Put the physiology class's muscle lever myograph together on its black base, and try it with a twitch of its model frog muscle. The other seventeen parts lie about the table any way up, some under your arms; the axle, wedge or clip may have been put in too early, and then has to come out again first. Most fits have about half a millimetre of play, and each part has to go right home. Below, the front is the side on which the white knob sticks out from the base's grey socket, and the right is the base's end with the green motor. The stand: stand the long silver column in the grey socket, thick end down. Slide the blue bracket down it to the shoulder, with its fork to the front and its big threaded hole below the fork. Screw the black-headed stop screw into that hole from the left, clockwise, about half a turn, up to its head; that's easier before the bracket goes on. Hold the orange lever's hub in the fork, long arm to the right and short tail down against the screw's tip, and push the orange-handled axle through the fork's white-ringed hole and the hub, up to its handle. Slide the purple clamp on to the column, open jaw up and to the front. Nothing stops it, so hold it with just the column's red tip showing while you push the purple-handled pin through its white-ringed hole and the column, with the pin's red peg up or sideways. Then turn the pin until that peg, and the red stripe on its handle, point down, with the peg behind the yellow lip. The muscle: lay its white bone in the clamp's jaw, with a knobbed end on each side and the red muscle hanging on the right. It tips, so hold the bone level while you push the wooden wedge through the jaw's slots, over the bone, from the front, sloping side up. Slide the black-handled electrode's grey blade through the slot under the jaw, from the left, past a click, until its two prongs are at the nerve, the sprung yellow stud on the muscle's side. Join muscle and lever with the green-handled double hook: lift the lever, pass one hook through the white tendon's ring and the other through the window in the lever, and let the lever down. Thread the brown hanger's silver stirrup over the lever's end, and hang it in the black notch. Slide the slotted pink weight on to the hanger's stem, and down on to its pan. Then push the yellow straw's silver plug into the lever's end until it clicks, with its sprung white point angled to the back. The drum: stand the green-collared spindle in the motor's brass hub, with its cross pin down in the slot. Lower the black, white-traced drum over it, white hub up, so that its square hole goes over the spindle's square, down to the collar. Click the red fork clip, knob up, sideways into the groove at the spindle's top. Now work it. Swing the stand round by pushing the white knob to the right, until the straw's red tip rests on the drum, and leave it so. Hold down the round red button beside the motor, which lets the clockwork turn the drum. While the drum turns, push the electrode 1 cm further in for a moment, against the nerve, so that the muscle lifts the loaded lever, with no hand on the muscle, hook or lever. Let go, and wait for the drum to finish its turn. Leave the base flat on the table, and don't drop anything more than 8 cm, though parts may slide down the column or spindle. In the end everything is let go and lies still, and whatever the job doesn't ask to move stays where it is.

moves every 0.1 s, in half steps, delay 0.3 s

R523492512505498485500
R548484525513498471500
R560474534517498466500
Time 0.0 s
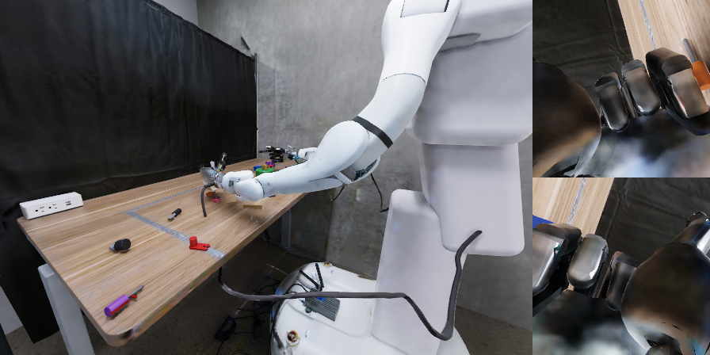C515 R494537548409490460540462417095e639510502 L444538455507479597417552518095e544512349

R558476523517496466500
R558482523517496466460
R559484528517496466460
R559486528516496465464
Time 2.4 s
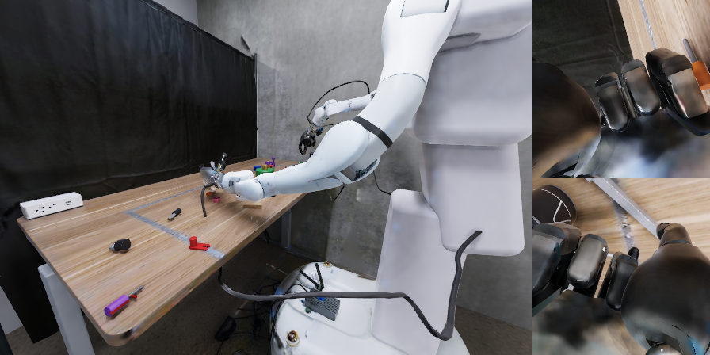C515 R564546584499600492511492401033e656464531 L444538455507479597417552518095e544512349

R538530517508498479500
R522520505504500488500
R517514509504500491500e495522496
R518514510504500488500e496526493
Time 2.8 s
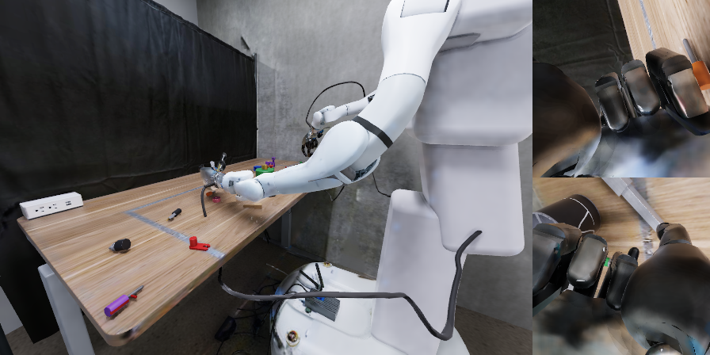C515 R571551586513599497512496401033e653466531 L444538455507479597417552518095e544512349

R521518508504500488500
R516514507504500491500
R512512504503500493500
R510510505503500493500
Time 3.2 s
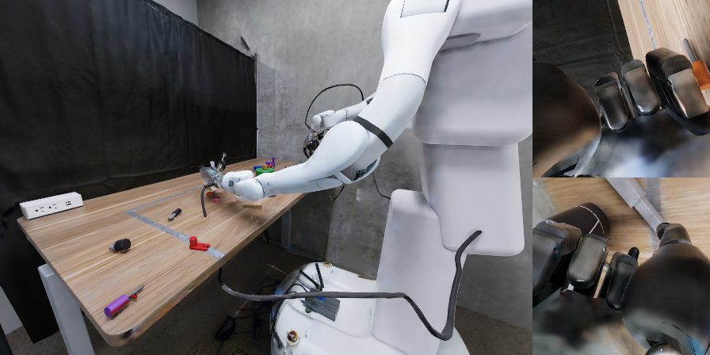C515 R575554588521598501512498401033e652469531 L444538455507479597417552518095e544512349

R510510505503500493500
R511508507503500493500e500520493
R510506505e502520492
R505506501
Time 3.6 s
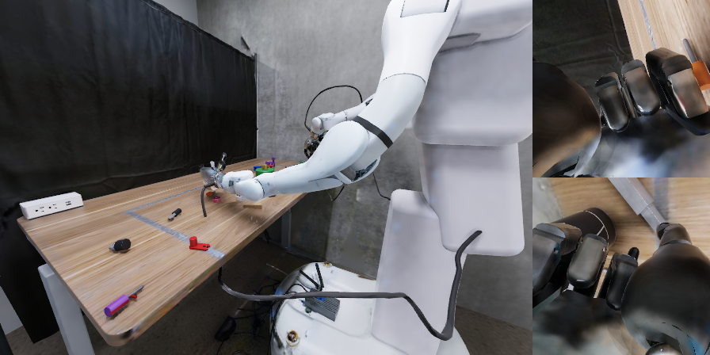C515 R576556589525597503512500401033e651471531 L444538455507479597417552518095e544512349

hold
hold
hold
hold
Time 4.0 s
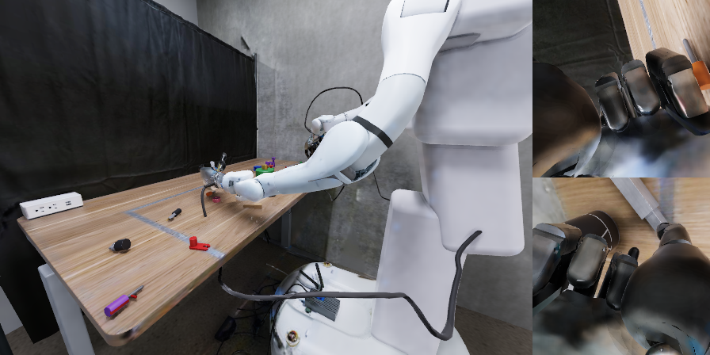C515 R577557590527596504512500401033e651474530 L444538455507479597417552518095e544512349

R503518501501500497500
R505534501501502497500
R506528499
R507524500
R507524503
R507530500499502498500e501530486
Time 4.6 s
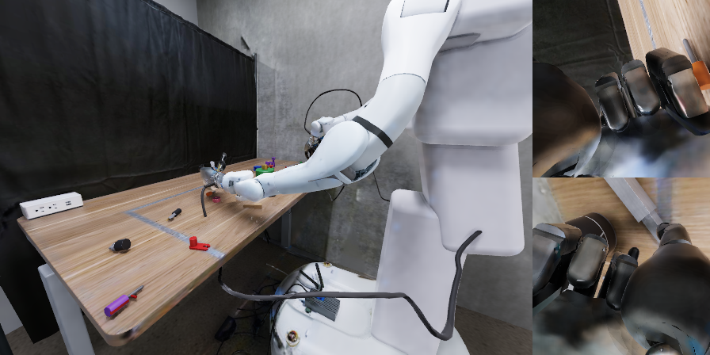C515 R578561590528596503511500401033e650476529 L444538455507479597417552518095e544512349

R504518500e502528487
R504514500
R505510504
R504514502
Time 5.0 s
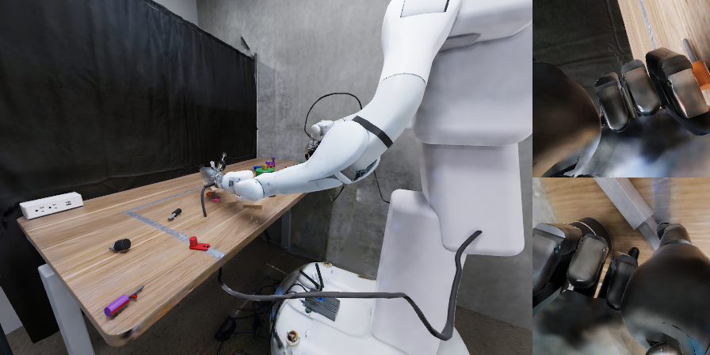C515 R579565590529596503511500401033e650479528 L444538455507479597417552518095e544512349

R504516500
R504516500
R503514501
R501508502e502514492
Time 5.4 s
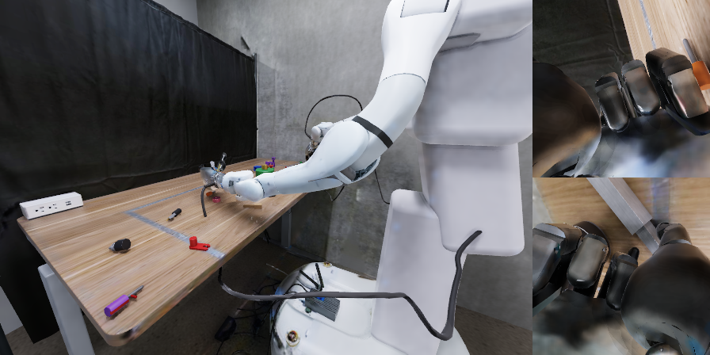C515 R580568590529596503510500401033e650482526 L444538455507479597417552518095e544512349

Re503512493
hold
hold
hold
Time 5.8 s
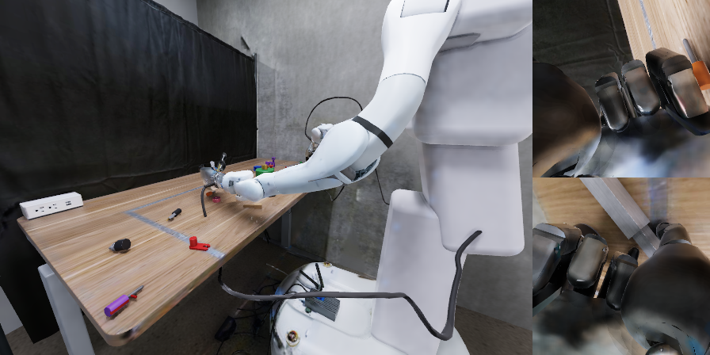C515 R580570590529596503511500401033e650483525 L444538455507479597417552518095e544512349

hold
R500504500501500502486
R500510500501500502486
R501508497500502500495
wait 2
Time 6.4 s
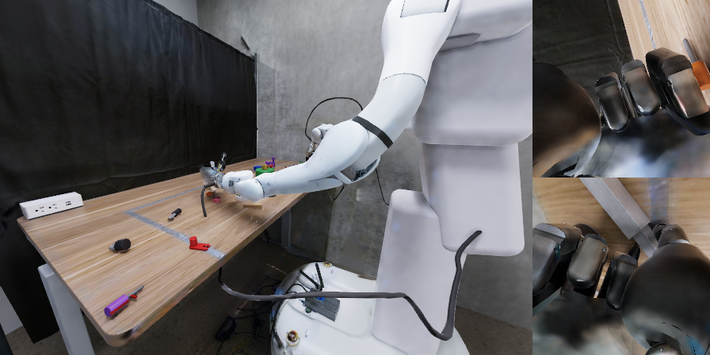C515 R580570590528596504511501401019e650484525 L444538455507479597417552518095e544512349

hold
R500500500500500500481
R500500500500500500481
R500500500500500500491
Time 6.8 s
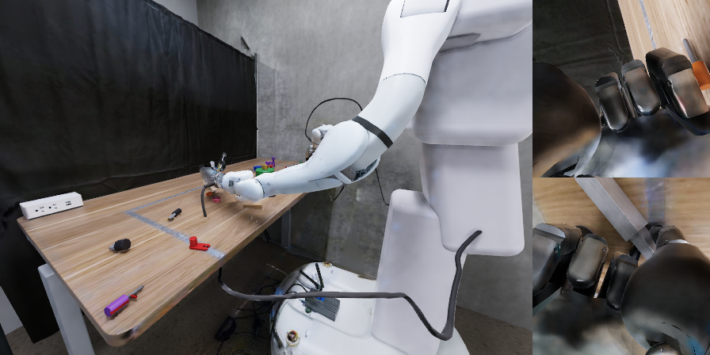C515 R580571590528596504510501401019e650484525 L444538455507479597417552518095e544512349

R500500500500500500491
R500500500500500500491
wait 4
R500470496498498501491 L509486499493508497500
R498442492498498504491 L518474499487516494500
R491420493 L521458497487520494500
R491450496 L514470501493514497500
